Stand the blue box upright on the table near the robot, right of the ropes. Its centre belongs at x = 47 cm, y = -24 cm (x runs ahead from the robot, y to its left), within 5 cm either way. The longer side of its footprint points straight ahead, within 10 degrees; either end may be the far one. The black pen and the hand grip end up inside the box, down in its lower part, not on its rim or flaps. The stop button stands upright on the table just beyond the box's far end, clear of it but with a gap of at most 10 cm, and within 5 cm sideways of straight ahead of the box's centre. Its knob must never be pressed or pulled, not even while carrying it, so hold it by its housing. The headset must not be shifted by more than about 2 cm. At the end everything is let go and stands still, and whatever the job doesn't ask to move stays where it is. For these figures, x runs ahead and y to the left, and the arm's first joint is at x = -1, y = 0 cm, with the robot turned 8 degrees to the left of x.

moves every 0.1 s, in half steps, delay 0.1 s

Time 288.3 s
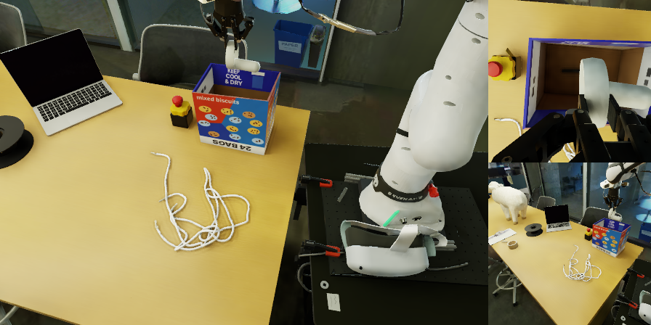C551 R491626462503599514598500480025e582529384

hold
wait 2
R500526500
R500552500
R502592501
R501622503
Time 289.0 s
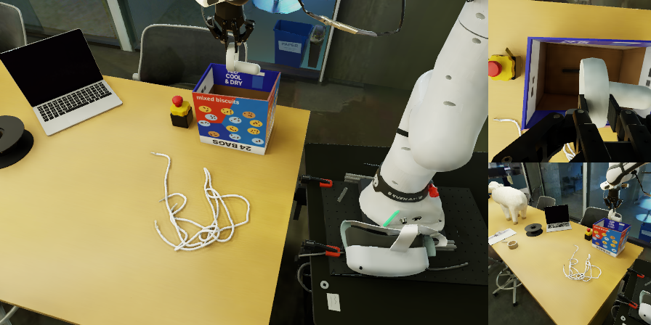C551 R492631461502599514598501480025e581530384

R497642505
R496652507
R494652506
R493650508
R492648507
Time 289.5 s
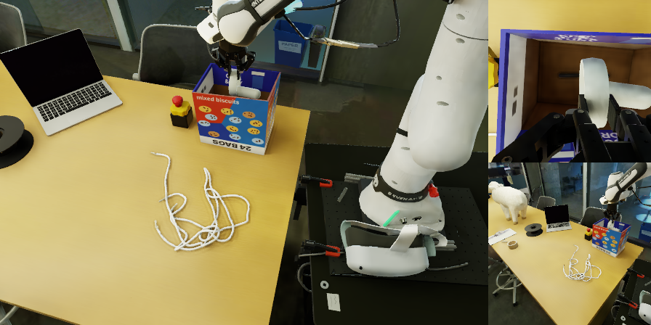C551 R493659461502599514598501480025e571534388

R492648507
R492640507
R492632509
R492612509
R492598509
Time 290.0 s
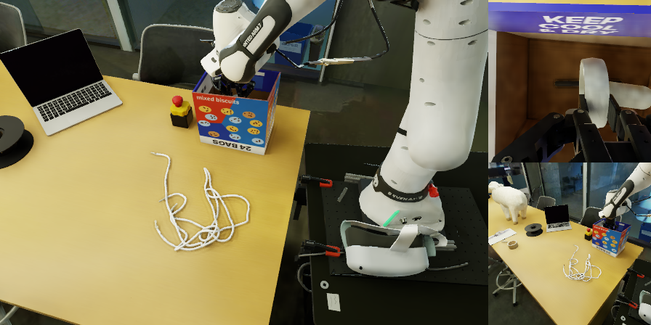C551 R493681461503599514598500478025e560540393

R490574510
R490556510
R487534511
R486520513
R486512513
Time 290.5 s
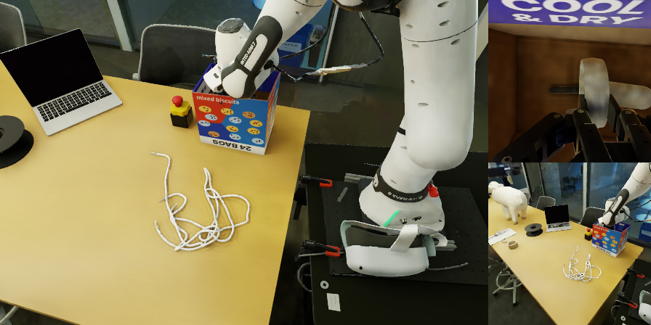C551 R494689460503599514598500478025e554545396

R486510513
R487512511
R490512510
R493510508
R498508503
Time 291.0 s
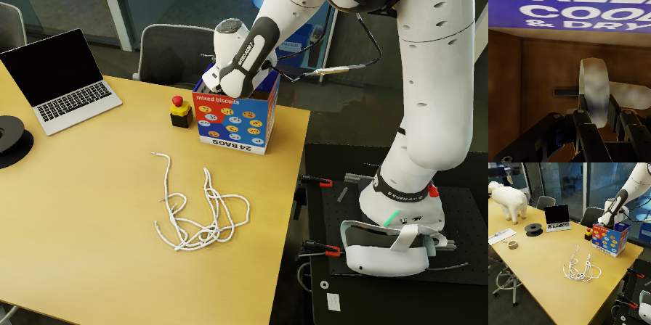C551 R492690462502599514598501479025e553546397

hold
hold
R502496497
R502494497
R502496497
R504496498
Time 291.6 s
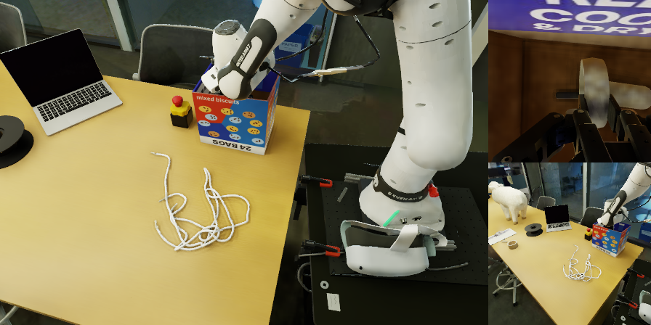C551 R491691462503599514598500480025e552547397

R504496498
R504496498
R501496498
R501496498
R501496498
R501496498
R501496498
R501496498
R501496498
hold
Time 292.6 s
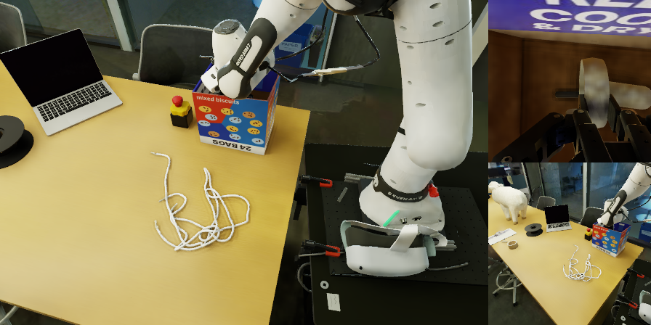C551 R491691462503599514598500479025e553547397

hold
hold
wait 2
R504502498500500500526
R504502498500500500526
R503502499500500500526
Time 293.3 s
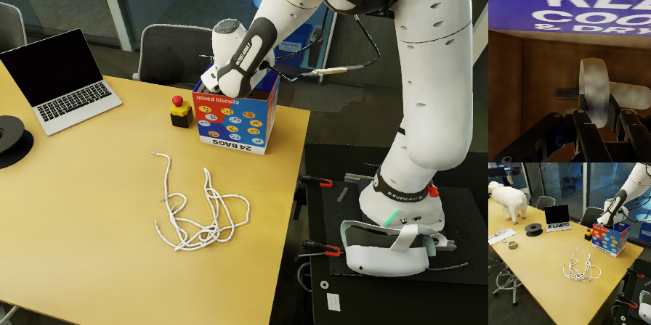C551 R491691462503599514598500479034e553546397

R504502498500500500517
R504502498500500500507
hold
hold
hold
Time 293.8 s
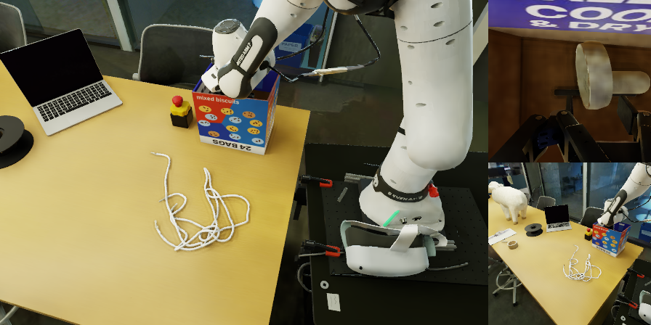C551 R492691462503599514598500479051e554546397

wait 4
R499474502
R499448502
R499396502
R504356500
R508324498
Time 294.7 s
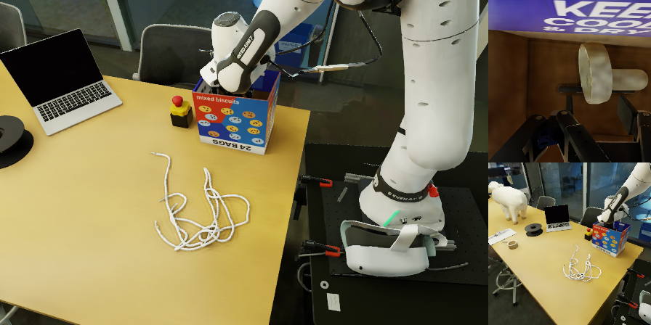C551 R490681462502599513598501479051e559542394

R512308500
R513314501
R512324502
R509354505
R506378506503504495500
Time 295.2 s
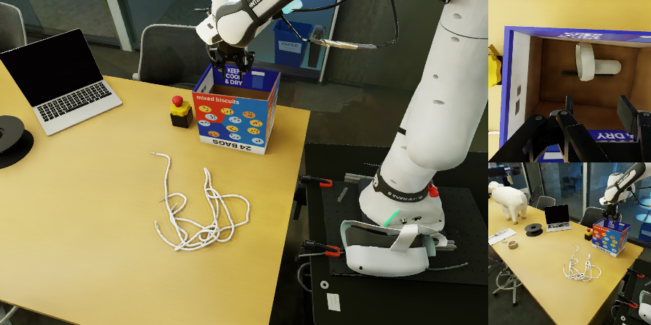C551 R492646461500599513598502481051e575532387

R501412507501504494500
R498436508501504494500
R495464509501502494500
R493484508503502495500
R493496508503502495500
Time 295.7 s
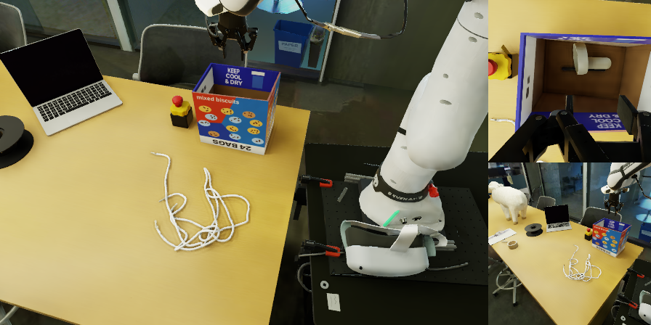C551 R493634461500599512598502480051e582529384

R493500508503502495500
R493500508503502495500
R495500509503502495500
R493500508503502495500
R494500510
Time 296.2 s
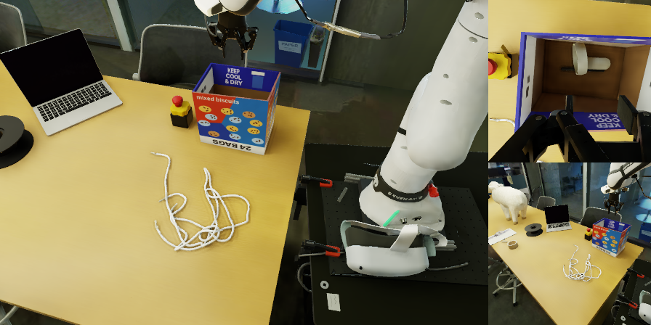C551 R492633461502599513598501481051e582529384

R494502510
R495504509
R497506505
R499504502
hold
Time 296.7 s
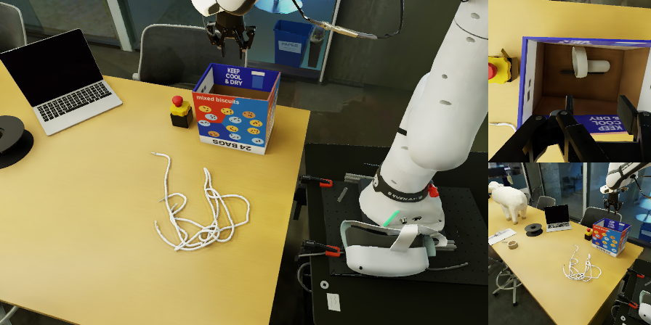C551 R492634462503599514598500479051e580530384

hold
hold
hold
hold
hold
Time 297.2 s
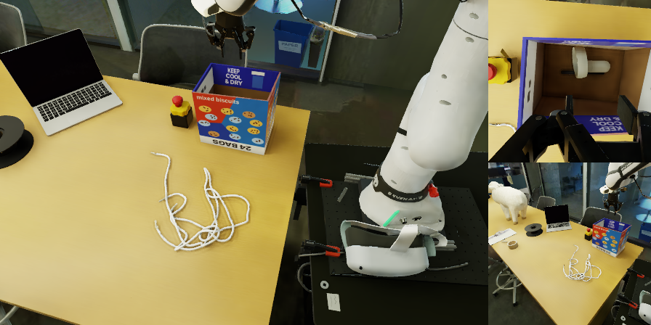C551 R492634462503599514598500479051e580530385

hold
hold
hold
hold
hold
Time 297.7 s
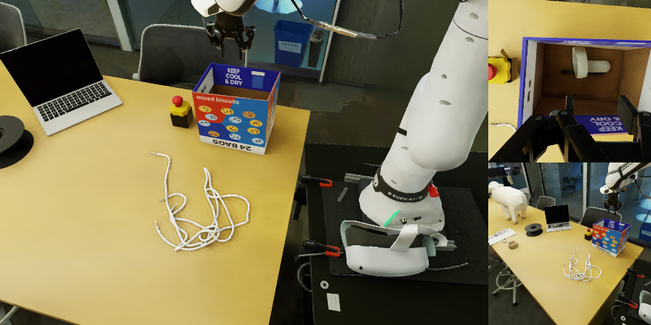C551 R492634462503599514598500479051e580530385

hold
hold
hold
hold
hold
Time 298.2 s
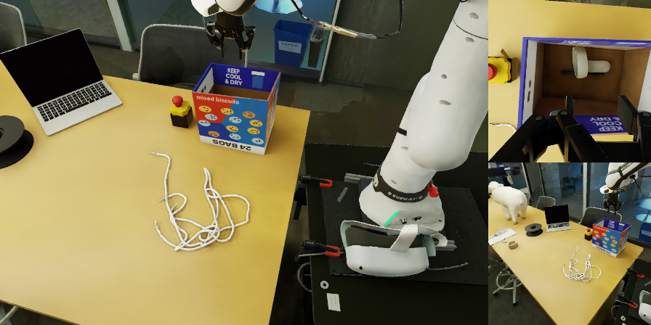C551 R491634462503599514598500479051e580530385

done
